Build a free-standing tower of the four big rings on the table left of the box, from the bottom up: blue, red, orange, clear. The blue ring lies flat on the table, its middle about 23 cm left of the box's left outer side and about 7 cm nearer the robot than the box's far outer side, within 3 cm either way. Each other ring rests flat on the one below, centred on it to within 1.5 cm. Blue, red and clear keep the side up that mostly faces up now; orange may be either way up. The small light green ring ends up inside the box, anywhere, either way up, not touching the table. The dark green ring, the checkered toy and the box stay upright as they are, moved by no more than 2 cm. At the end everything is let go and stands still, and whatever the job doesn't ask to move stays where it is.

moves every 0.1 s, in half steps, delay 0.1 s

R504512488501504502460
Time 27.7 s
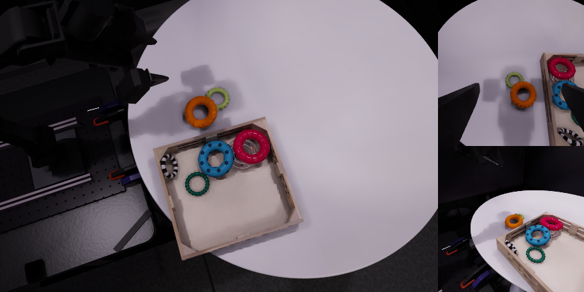C573 R472659342571567523532498405086

R509524475502506504460
R515546446503514507473
R521562429505518511495
R524576412505522513510
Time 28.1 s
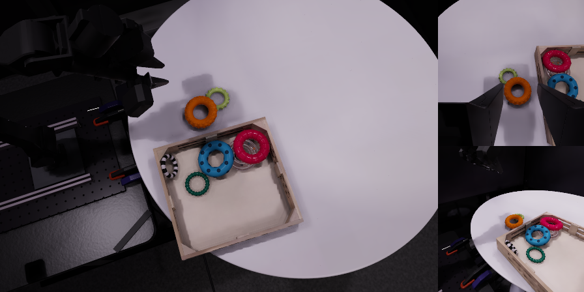C573 R475667333569570518523502403048

R528582404504524516500
R529586402505524517500
R528586404506524515500
R531590407506524515500
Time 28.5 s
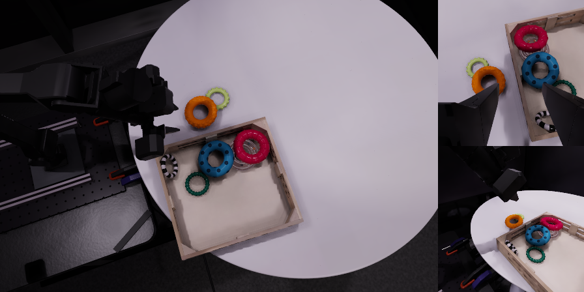C573 R481684313563577509505508400045

R535592412503522514500
R541590431503516512500
R547586451503512507500
R540566477502506504500
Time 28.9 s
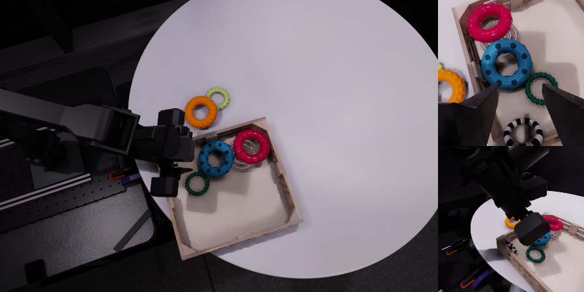C573 R490704299557582504492510401045

R529548492
R515518500
R504508500
hold
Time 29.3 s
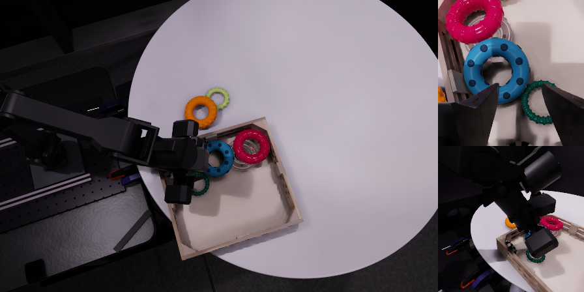C573 R493708299557582504492510401045

hold
R512512497497502499500
R524526495495504498500
R528536495
R528536499
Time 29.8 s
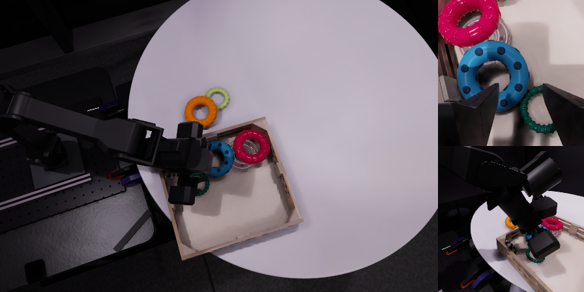C573 R497713298557582501490508401045

R522530500
R517524499
R509514501
R504506500
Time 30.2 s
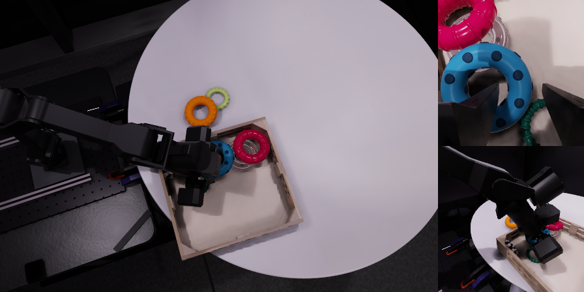C573 R500718298557582501490508401045

hold
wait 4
R500500500500500500495
R500498500500500500495
R500500500500500500493
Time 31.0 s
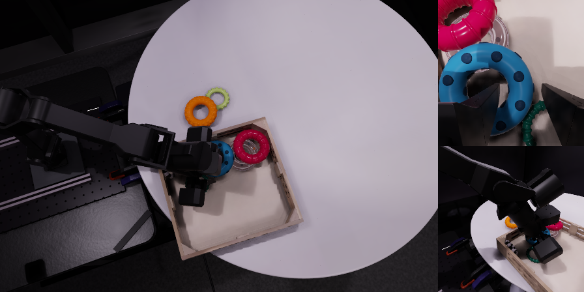C573 R500718298557582501490508401037

R500500500500500500493
R500500500500500500493
R500500500500500500493
R500500500500500500493
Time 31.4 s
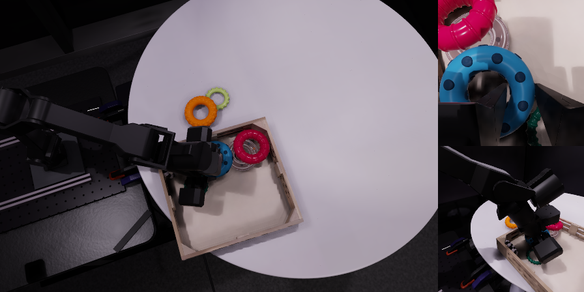C573 R500718298557582501490508401028

R500500500500500500495
R501500497499500498493
R500500500500500500495
R498502501500500500495
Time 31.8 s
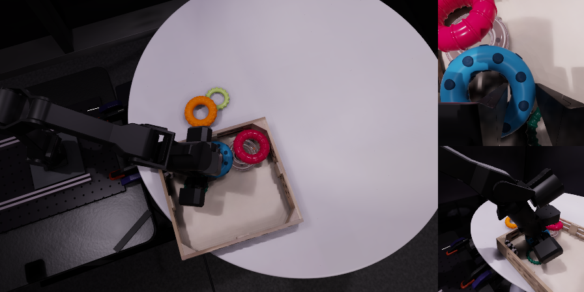C573 R500718298558582501490508401026

R499484498500500500507
R498472494
R495442493
R494422492499498498500
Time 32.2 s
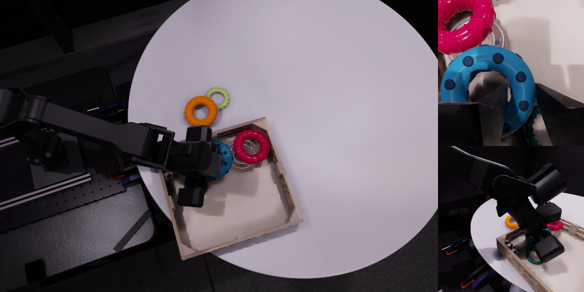C573 R499713297557582501489508401026

R494410528497490503500
R494412563497482508500
R498452605496474510500
R502492620494472511500
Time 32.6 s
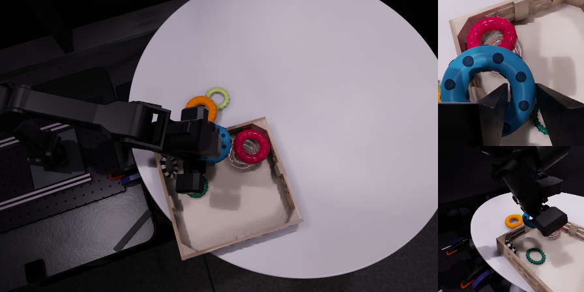C573 R498696308554584505500506400026

R506522631495472513500
R506524630495474513500
R505524628494474511500
R504524630494472511500
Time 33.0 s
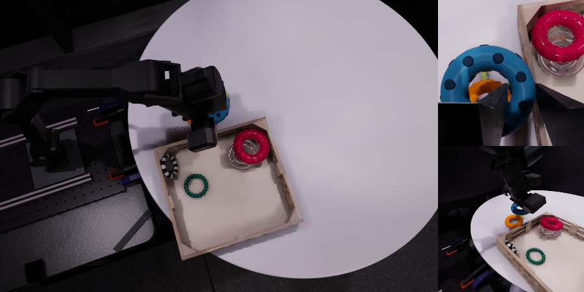C573 R499702334544589511520502402026

R506526630494472511500
R506526630496472512500
R504528626495474513500
R503528624495474513500
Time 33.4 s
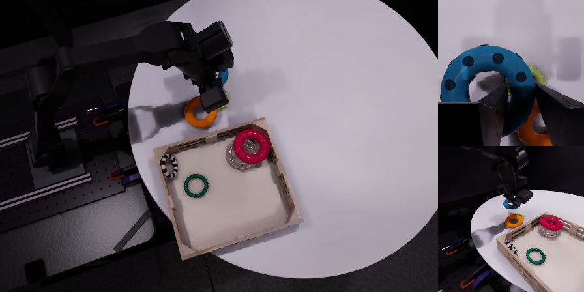C573 R500707360533593515538501408026

R502534601495480513500
R504540574495486513500
R502538536494492511500
R499536513496496510500
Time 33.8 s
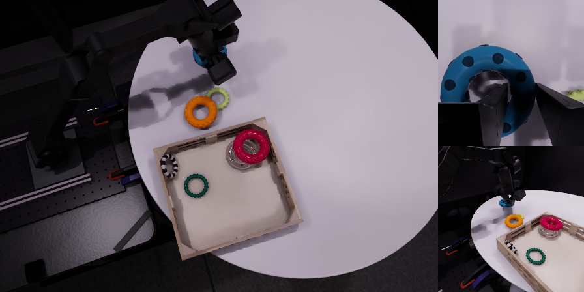C573 R500715376523596514548501412026

R500520500
R501506497
hold
hold
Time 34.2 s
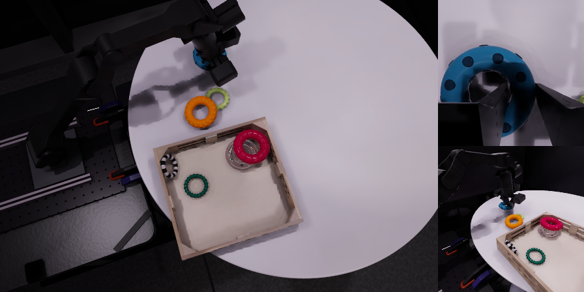C573 R500718375520597513548501412026

hold
hold
R501502502498500496500
R503504501497500493500
R503506503497500493500
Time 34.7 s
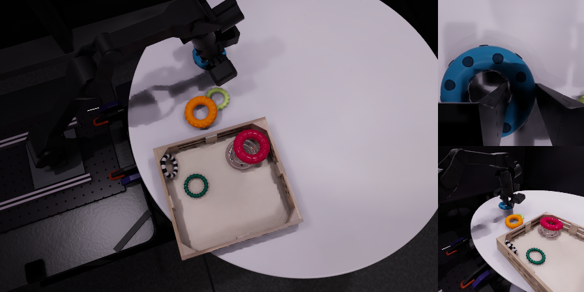C573 R500719376523597512548499413026

R504506500
R502506499
R502508499499500498500
R502508499
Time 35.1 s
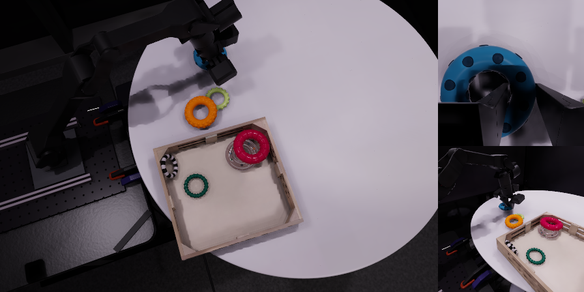C573 R501720376524596511549498413026

R500504500
R500506500
R500508500
R500510500
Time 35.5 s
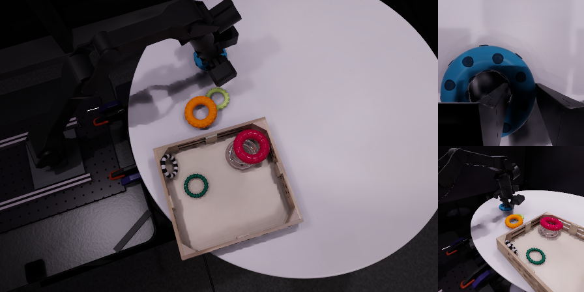C573 R501721376525596511548498413026

R500500500
R500500500
hold
hold
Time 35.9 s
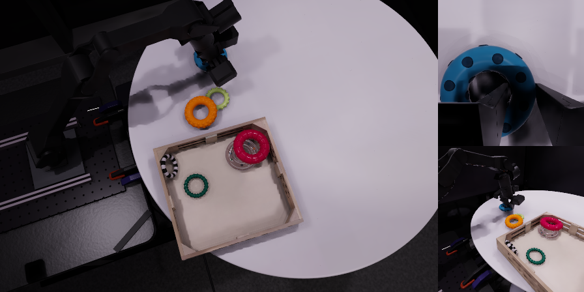C573 R501721376525596511548498413026

hold
hold
R500502500500500500519
R499502498500500500519
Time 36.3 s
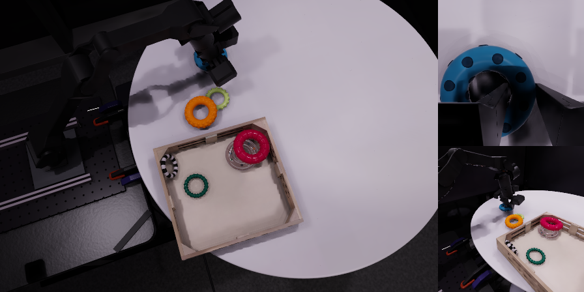C573 R501721376525596511548498413034

R500502500500500500511
hold
hold
hold
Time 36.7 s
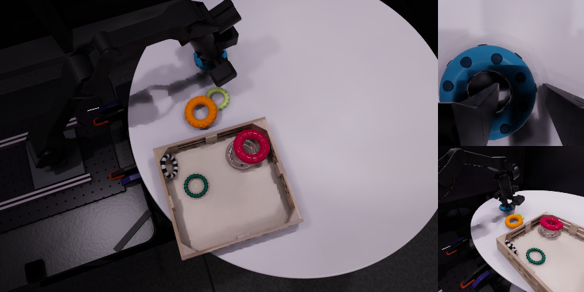C573 R501721376525596511548498413045

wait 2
R497484499
R494466496501500497500
R500446470504506494500
R507438443503512492500
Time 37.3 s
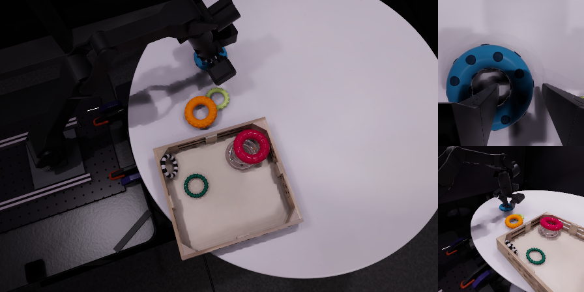C573 R500715375527595512548498412045

R518450406503522492500
R524464384504526494500
R529480376502528495500
R530486373502530495500
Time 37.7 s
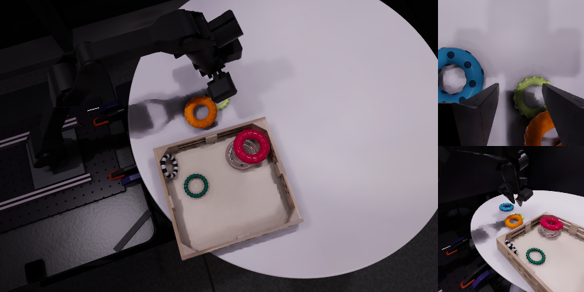C573 R505707353533594509531498405045

R529484376502528495500
R529484376503528497500
R530484373502530495500
R531484375504530494500
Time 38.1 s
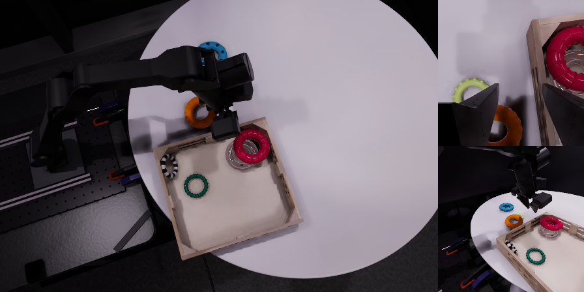C573 R511704327538593503511498401045

R529490386503526497500
R529494397503522497500
R523508434501514502500
R518518465500508506500
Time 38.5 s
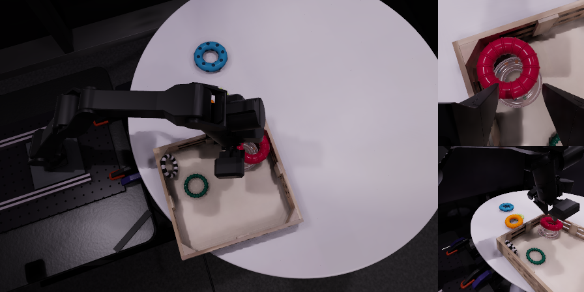C573 R517703307540592498495500400045

R510514492
R503506497
hold
hold
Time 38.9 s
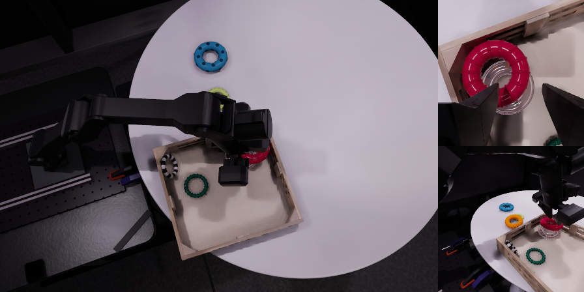C573 R518706307537593498495500400045

R510512498500500494500
R516528498501500491500
R520536496501502493500
R519534499
R515528500
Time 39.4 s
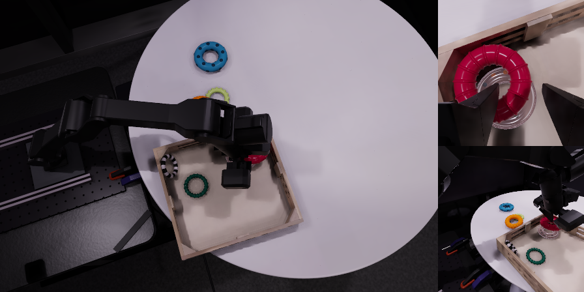C573 R521711306541591498494501400045

R513526499
R507516497
R503506501
R500500500
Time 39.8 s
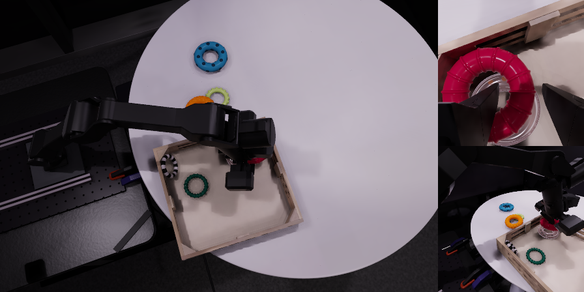C573 R523715306541591498494501400045

hold
hold
R500500500499500498460
R502500499499500498460
R500498500500498500470
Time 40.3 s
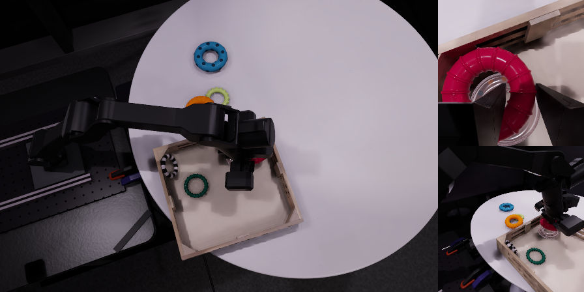C573 R523715306542591498494501400025

R499500498500500500476
R501498502500500500476
R501500502500500500476
R498486501
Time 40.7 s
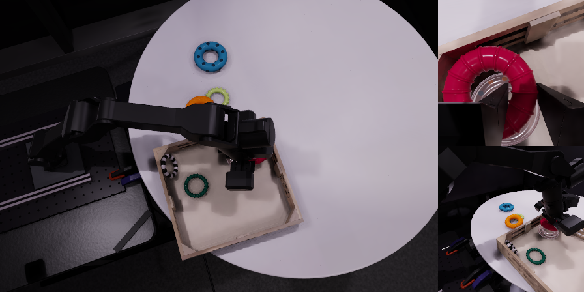C573 R523715306541591498494501400025

R495474498499500498490
R489452511500496496490
R485436526500494494490
R473446567502484495490
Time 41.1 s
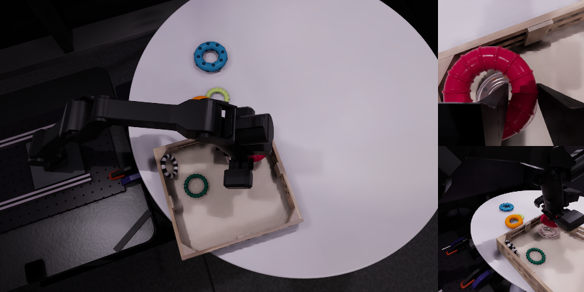C573 R521707308543590499496501400025

R464464601503476497490
R461490622504472498490
R463502625504472498490
R464508623502472499490
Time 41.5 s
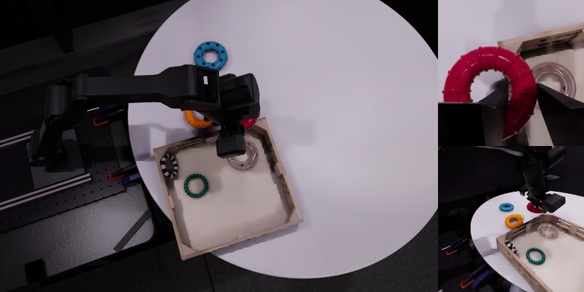C573 R514702330545589509514503401025

R464506623502472499490
R464506623504472498490
R463506625504472498490
R466508622504474498490
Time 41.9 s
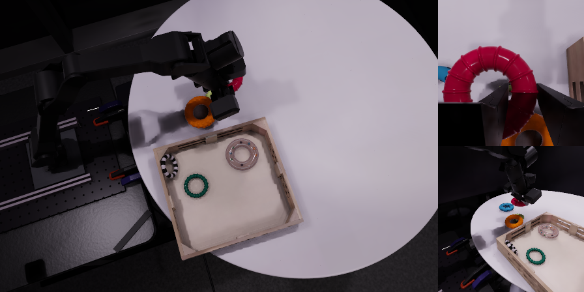C573 R507704355543588520533505406025

R467512620502474499490
R472522596502478499490
R479530571502484499490
R490534534502492499490
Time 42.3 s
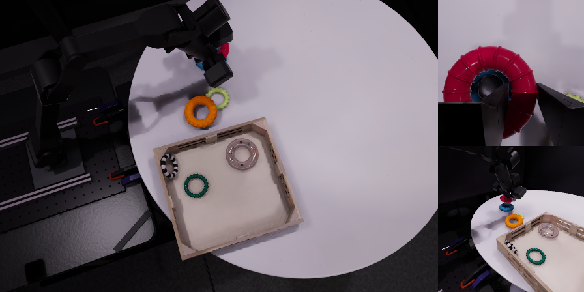C573 R501708376540587528548506412025

R498534512
R500522500
R501506497
hold
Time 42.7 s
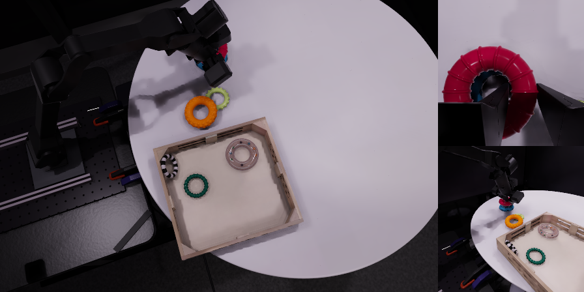C573 R501712376540587528548506413025

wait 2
R501502502
R500506500499500503490
R500510500
R500508500
R500508500
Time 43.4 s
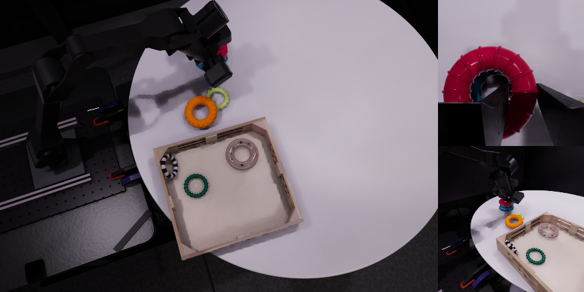C573 R501713376539588528548506413025

R500510500
R500510500
R500508500
R500510500
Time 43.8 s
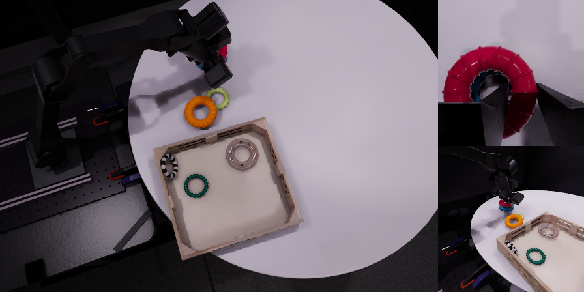C573 R501714376539588528548506413025

R500510500
R497510499
R497508499
R498510501
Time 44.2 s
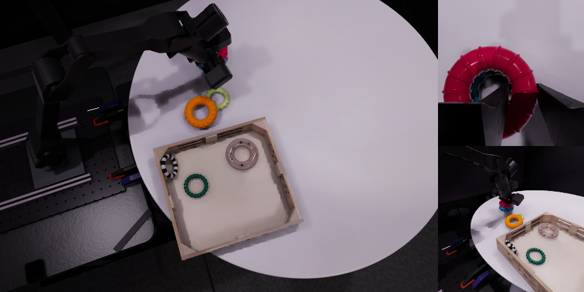C573 R501715376540587528548506413025

R500500500
R500500500500500500490
hold
R500504500
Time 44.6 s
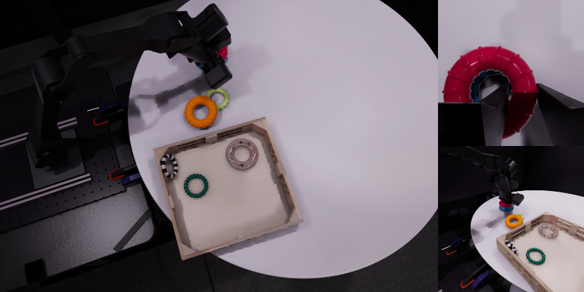C573 R501715376540587528548506413025

hold
hold
R500502500500500500521
R498504501500500500521
R499502498500500500520
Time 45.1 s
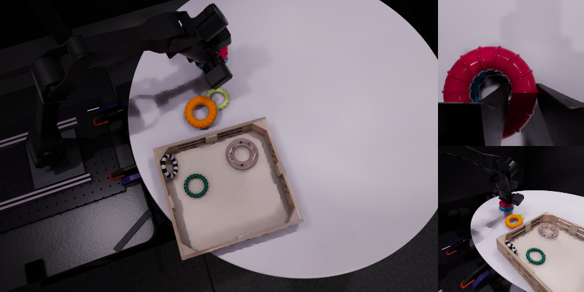C573 R501716376539587528548506413046

hold
hold
hold
hold
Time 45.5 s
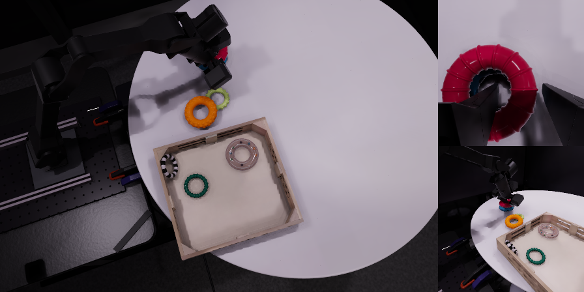C573 R500715376539588528548506413045

hold
R495482498
R491466495
R476452467500508500500
R460446439502516499500
R444466406504528500500
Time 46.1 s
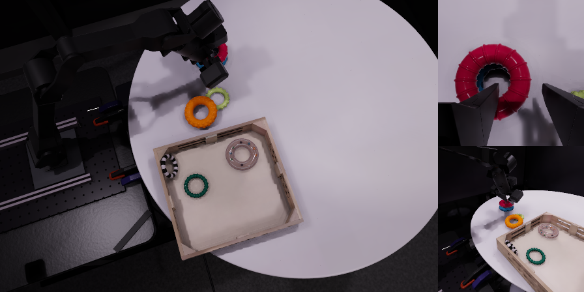C573 R496707370541587527544507411045

R437490390505534502500
R440506391505534502500
R446508401503532501500
R470516437503520501500
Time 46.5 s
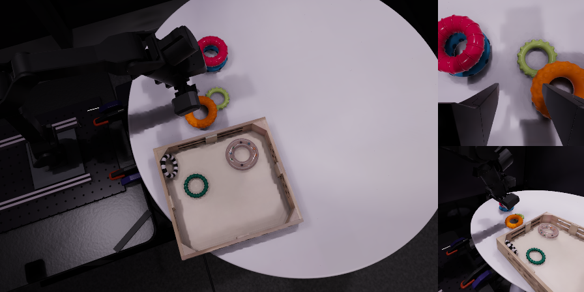C573 R484706349545587520523510403045

R493524466503512501500
R503516490
R499506498
hold
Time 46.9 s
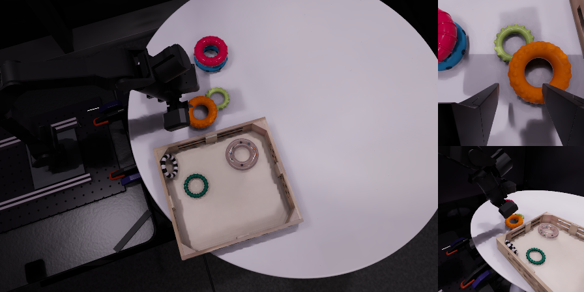C573 R483708345546587518517511402045

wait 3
R509514505500498496500
R516530508503498490500
R521540513503498492500
R522540511
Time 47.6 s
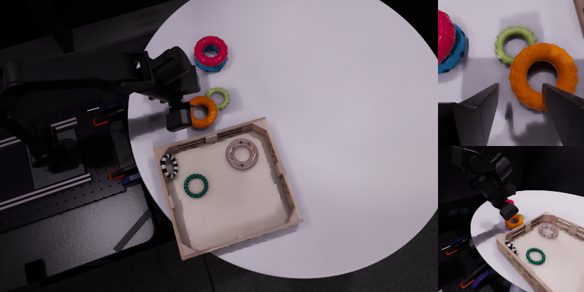C573 R486713346550584520518512402045

R521532509
R518526506
R508514503
R503504501
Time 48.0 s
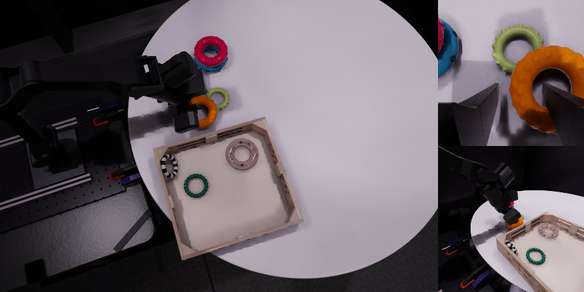C573 R489719348550584520518512402045

hold
hold
R500500500500500500460
R500500500500500500460
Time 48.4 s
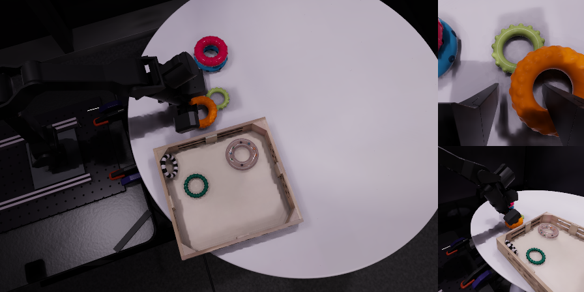C573 R489719348550584520519512402027

R500500500500500500470
R500502500500500500477
R500500500499500498477
R500500500500500500477
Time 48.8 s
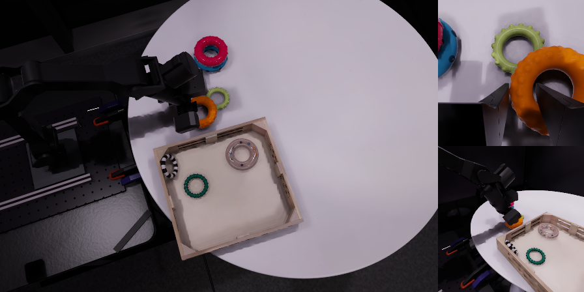C573 R489719348550584520519512402024

R500486500
R500474500
R501454508500496500490
R502440521497494499490
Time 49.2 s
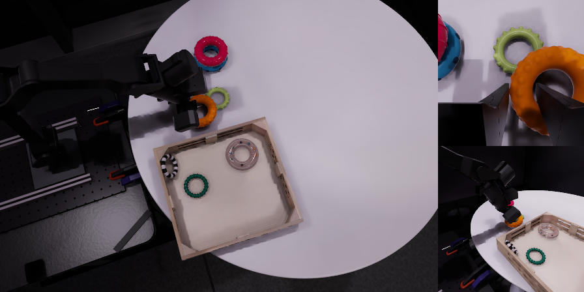C573 R489714348549585520519512402024

R506436556494484500490
R506440588491472504490
R508458609487466505490
R509472617485464506490
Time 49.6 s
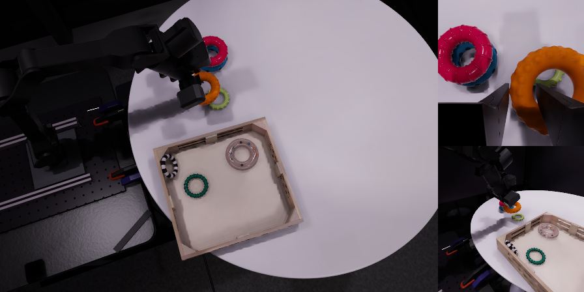C573 R490703364544587523535507407024

R509482617485466506490
R511488612484466509490
R509502589487472510490
R505516565489480509490
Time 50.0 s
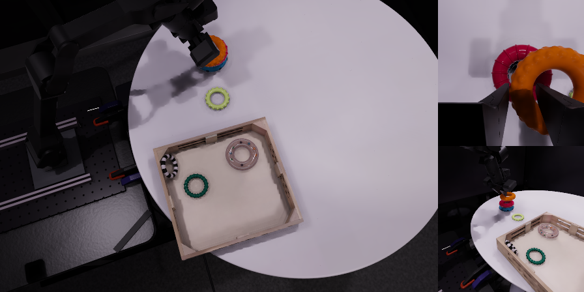C573 R492701386533592523556500417024

R502528532490492508490
R500528511494498507490
R500518500
R502506499
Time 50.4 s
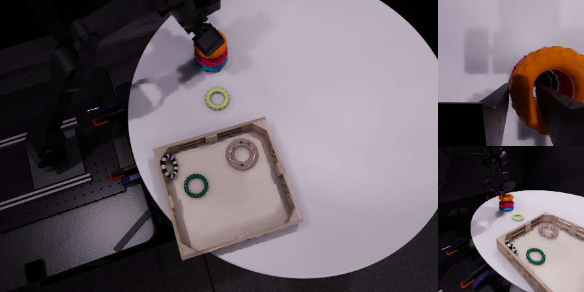C573 R492706389528594520558500419024

hold
hold
hold
hold
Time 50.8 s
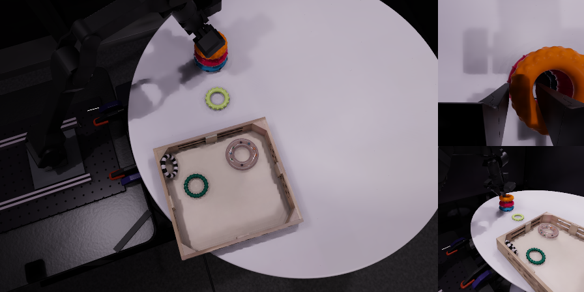C573 R492706389528594520558500419024

R499504503
R500506500501500502490
R500508500502500504490
R500506500
R501508502
